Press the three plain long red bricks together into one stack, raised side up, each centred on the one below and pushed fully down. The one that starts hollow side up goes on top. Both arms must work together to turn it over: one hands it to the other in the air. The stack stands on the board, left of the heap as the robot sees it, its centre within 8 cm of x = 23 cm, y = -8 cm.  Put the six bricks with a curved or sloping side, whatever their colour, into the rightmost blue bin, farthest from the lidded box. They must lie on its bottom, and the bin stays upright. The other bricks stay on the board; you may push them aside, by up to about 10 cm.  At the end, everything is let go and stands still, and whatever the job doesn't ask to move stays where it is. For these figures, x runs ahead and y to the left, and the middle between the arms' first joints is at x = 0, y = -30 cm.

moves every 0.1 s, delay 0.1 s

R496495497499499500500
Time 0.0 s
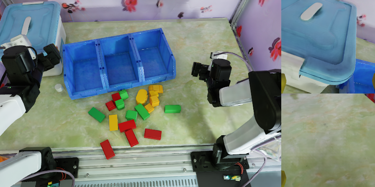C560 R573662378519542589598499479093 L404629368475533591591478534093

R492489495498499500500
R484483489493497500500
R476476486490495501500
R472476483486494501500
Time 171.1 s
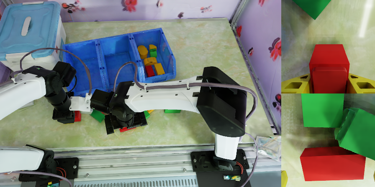C560 R483673311497600506597501525090 L429670321499600498511499401031

R502505500
hold
hold
hold
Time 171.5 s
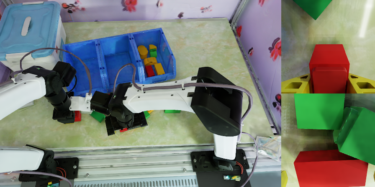C560 R484674310499600506596499526090 L429670321499600499511499401031

R500499500500501500460 L500504499
R500499500500501500460 L499509498
R500499501500501500460 L499511498
R500499500500501500460 L499513495
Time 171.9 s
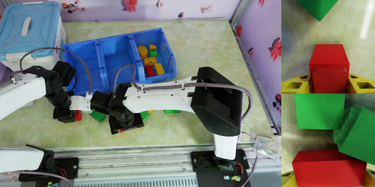C560 R484674310499600506596499526063 L430670323500600501511501401031

R500499500500501500460 L498513492497501501490
R500499500500501500460 L497512490496501501490
L497511490496500501490
L497511490496500501490
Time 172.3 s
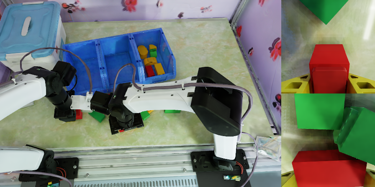C560 R484674310499600506596499526063 L430671324501600503511503401031

R500492499 L497511489495500501531
R499485498500500500490 L497510489495501501531
R499473497 L497508490496501501525
R499461496 L499505494
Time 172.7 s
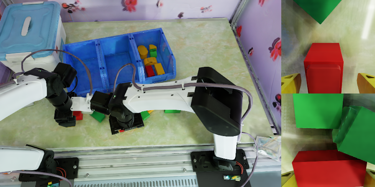C560 R484674310500600505596499526063 L430672322500600501511500401060

R499453497500500505490 L499502497
R502450497499501509490
R503452498498501516490 L500493500
R500457500496501521490 L500486499
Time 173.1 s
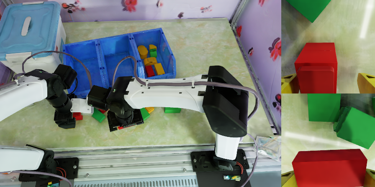C560 R483662310494600506597504526063 L430673321500600499510499401061

R500467504495501524490 L500473500
R497475506494500526490 L500461500
R491478507495498528490 L501453501501500495500
R486476509496497531490 L500453498501499490500
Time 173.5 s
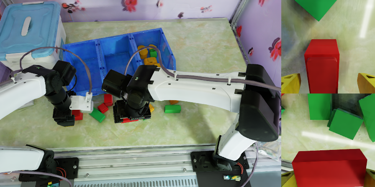C560 R487656313477597500596522519063 L430666323501600501510501401061

R484473510497496533490 L503460495499499484500
R483472512498496534490 L508465495499500480500
R482471513499496534490 L516470498500502477500
R481470513499496535490 L521471500501503474500
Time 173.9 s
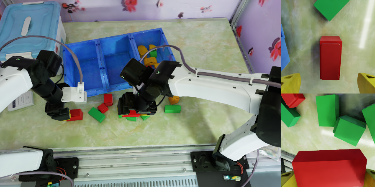C560 R488654318455589496588545513063 L431658324518598502514499401061

R482469514500496536490 L525471503502503473500
R482467514501496536490 L527470505503503472500
R483465515502496537490 L529471507504503472500
R482463516503495537490 L529472508504502472500
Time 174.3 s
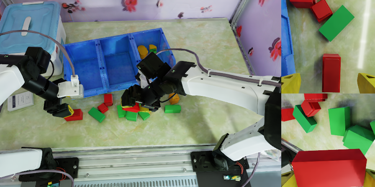C560 R488653322437578493577563507063 L436653326539592504513498401061

R484462516503496537490 L530474510504502472500
R485461516504496538490 L530475512504501471500
R486460516504496538490 L530476515506501471500
R487459516504496537490 L530477516506500471500
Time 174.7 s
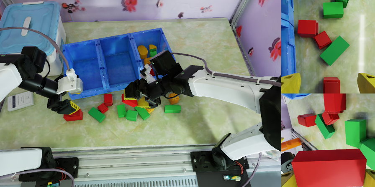C560 R487650328417556493556583501063 L444648328563578505513497401061

R488459517504496537490 L531480514506501470500
R490463516504496536490 L531482512504501470500
R493466515504497535490 L530482513504500470500
R494463515505497534490 L530480514504499470500
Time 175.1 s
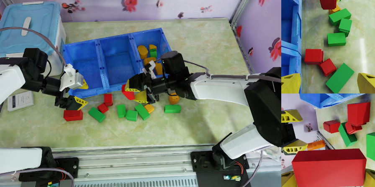C560 R486648335405531495532595494063 L452645331580559508511498401061

R496460512508496531490 L530479514504499470500
R497458509510496529490 L530479514504499469500
R499461502511495522490 L530479514504500469500
R500466496511495516490 L529477515505500469500
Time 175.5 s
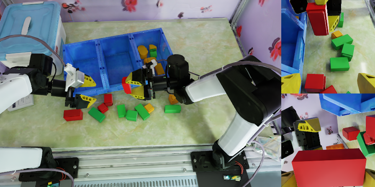C560 R485645340401512497513599490063 L458645333591539511513496401061

R501471493511495511490 L529473516507500470500
R502479493509496508490 L526470516508501472500
R502484493508497506490 L523470514508501475500
R502487493507497505490 L522471509508502479500
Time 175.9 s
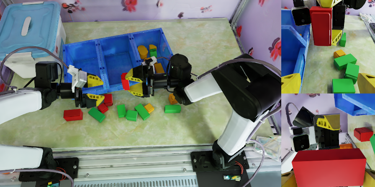C560 R484640340400504496504600493063 L465645337597518514515493401061

R502489495507497504490 L521471505508502483500
R501490497506498503490 L519471502509502486500
R501493499504499502490 L516471501509501488500
R500495499503500501490 L512474504509499492500
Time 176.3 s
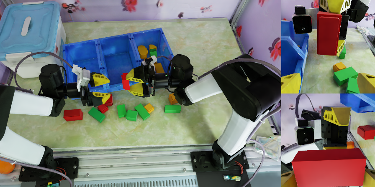C560 R485638339400501493502600497063 L471643338599506511511492401061

R500497500 L510478505508498495500
R500498500 L508484506506497496500
R500498500 L505488508504496497500
L503490509504495498500
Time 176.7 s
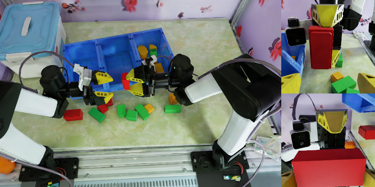C560 R485638339400501493501600498063 L473640336600502508508495400061

L502491509503495498500
L502491509503496498500
L501491508503496498500
L501492508503496499500
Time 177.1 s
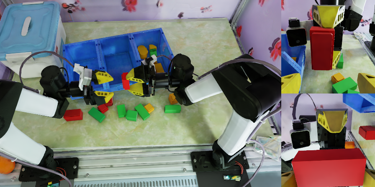C560 R485637339400501493501600499063 L474640337600502509509496400061

L501493507503496499500
L501494506502497499500
L501494504
L500495502
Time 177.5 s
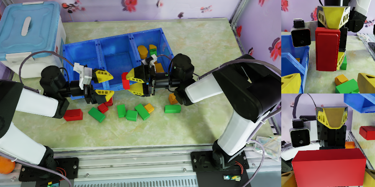C560 R485637339400501493501600500063 L474639338599501513513497401061

L500496501
L500497501
L500497501
L500497500
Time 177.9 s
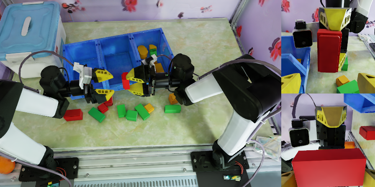C560 R485637339400501493501600500063 L474639339599501513513497401061

hold
hold
hold
hold
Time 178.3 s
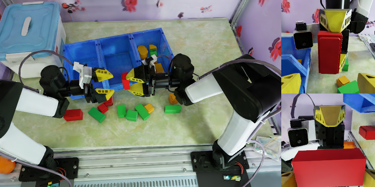C560 R485637339400501493501600499063 L474638339599501513513497401061

hold
hold
hold
hold
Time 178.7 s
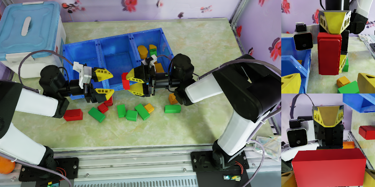C560 R485637339400501493501600499063 L474638339599500513513498401061

hold
L507501500500501499500
L513500501501501499500
L519500503502501498500
L519503506501499498500
L513506507
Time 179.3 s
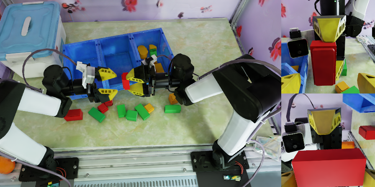C560 R485637339400501493501600499063 L478636338600499509510501400061

L511505507500497499500
L510504507
L511505507
L510506507
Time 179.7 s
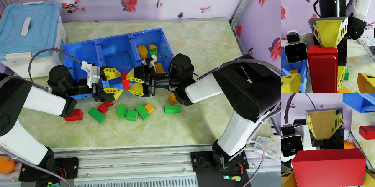C560 R485637339400501493501600499063 L482636338599497510510502401061

L510506507498498500500
L508507507498498500500
L507508506497498501500
L507508505497498501500
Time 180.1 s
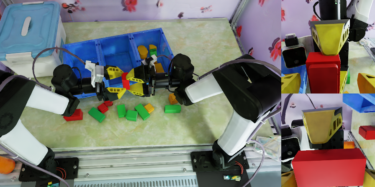C560 R485637339400501493501600499063 L484636339599497510510503401061

L506508505497498501500
L504509505497498501500
L502510505497498501500
L501510505497498501500
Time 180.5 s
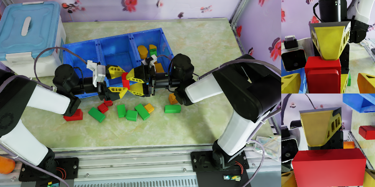C560 R485637339400501493501600499063 L486635339599496510510503401061

L501510505497498501500
L501509504497498501500
L501507503
L501504502
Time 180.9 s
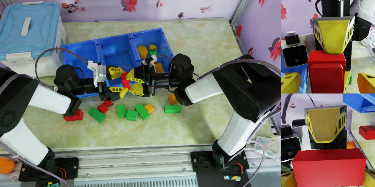C560 R485637339400501493501600499063 L486637340599497512512501401061

L500502501
hold
hold
hold
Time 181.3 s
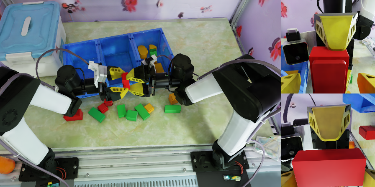C560 R485637339400501493501600499063 L486638340599498512512500401061

L500499500500501500460
L500499500500501500460
L500499500500500500460
L500499500500501500469
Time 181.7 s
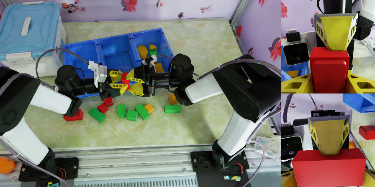C560 R485637339400501493501600499063 L486638341599498512512500401031

L500499499500501500469
L500500499500501500469
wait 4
R500500500500500500522
R500500500500500500522
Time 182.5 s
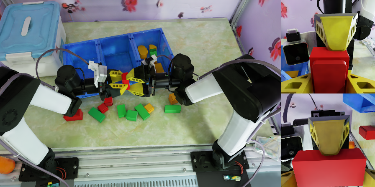C560 R485637339400501493501600499064 L486638341599498512512500401031

R500500500500500500518
hold
L499502498
L499502499
R507500501 L497502499
R513500501 L495502499500499500490
R519500501 L487503498
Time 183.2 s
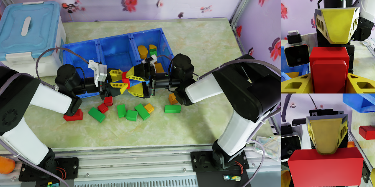C560 R486638339400501494501600499083 L486637341599497512512501401031

R523500500 L479503497
R521499497 L475505495499500506490
R519499496501497501500 L476504491498502512490
R516498495501496501500 L475503488498503518490
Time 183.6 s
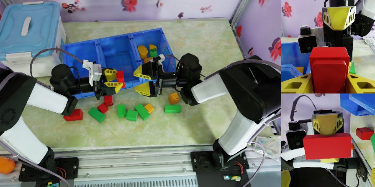C560 R493638341400501497502600498083 L480637342599500515515501401031

R514498495501496501500 L473507486497503523490
R512496495502496501500 L471516486493503527490
R510496495502497501500 L468523482490503530490
R506497495502497501500 L463522476489503533490
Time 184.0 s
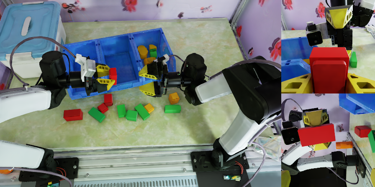C560 R496638341400501496501600497083 L474634343598514516515507401031

R504498495502497501500 L459518472490503535490
R502498496502497501500 L456515468491503537490
R502498497 L453515464491503538490
R502498497 L453516460490504539490
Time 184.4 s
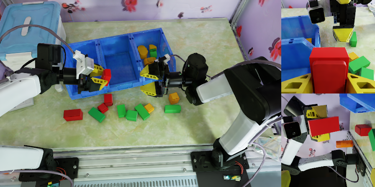C560 R497638340400501495501600497083 L465637343590540516515506401031

R502498497 L454516457489504538490
R502499498 L457517456489505535490
R502500499 L460516458489504532490
L462514461490504530490
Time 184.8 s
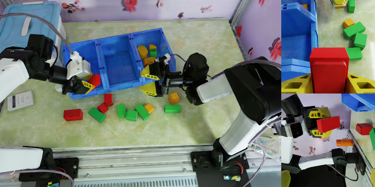C560 R497637340400500494500600500083 L454640338572568512512505401031

L463511465492504529490
R500502500 L463510467493504529490
R500502500 L463510468493503529490
R500502501 L463510469493503529490
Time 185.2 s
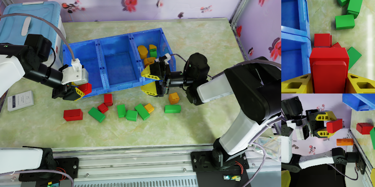C560 R497637340400500493500600500083 L444644333551585509511504401031

R500502501 L464511470494503529490
L465512471494503529490
L466514472494502529490
L468519473493501530490
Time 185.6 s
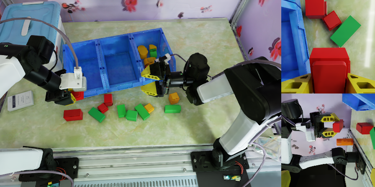C560 R497637339400500493500600500083 L436648330528596507508505400031

L469525472491500530490
L474529473491499524490
L479528478492498518490
L484524483494498512490
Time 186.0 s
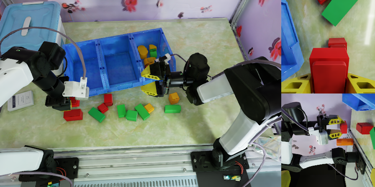C560 R497637340400500493500600500083 L431655326507600503507503400031

L489520488495499508490
L491517488496500506490
L493516488496500505490
L494515487495500504490
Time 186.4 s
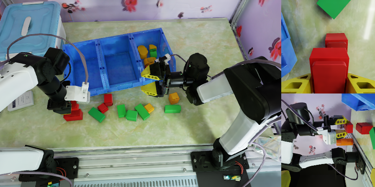C560 R497637340400500493500600499083 L430659326503600503508503400031

L494514487495500504490
L494514487495500504490
L493514485495501504490
L493511485495501504490
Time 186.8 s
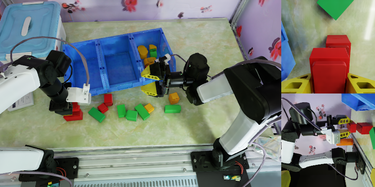C560 R497637340400500493500600499083 L430662327503600504508504400031

L494508485495501504490
L494506486495501504490
L494506485494501504490
L493506484494501504490
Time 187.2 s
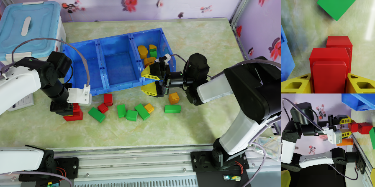C560 R497637340400500493500600499083 L430662327503600504508504400031

L493506484494501504490
L494504485494501503490
L495502488495500502490
L496501490496500502490
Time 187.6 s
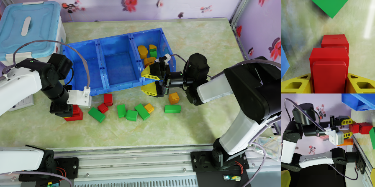C560 R497637340400500493500600499083 L430664325501600502508502400031

L497501491497500501490
L498500494
L499499497
hold
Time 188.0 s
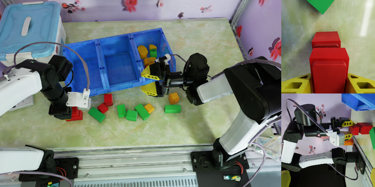C560 R497637340400500493500600499083 L429664323499600499508499400031

hold
L501498501
L501498501
L501498501
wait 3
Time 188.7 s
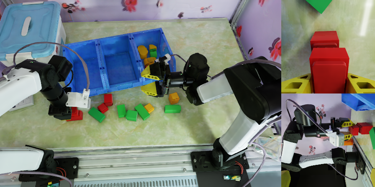C560 R497637340400500493500600499083 L429664323500600499508499400031

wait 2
L501502502500499500490
L502504504500498500490
L503505505
L503507505
L503509505
L503509505
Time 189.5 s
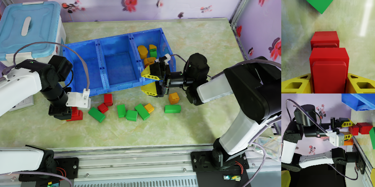C560 R497637340400500493500600499083 L429664323500600499509499400031

L502509505
L502508505
L503507506
L503507506
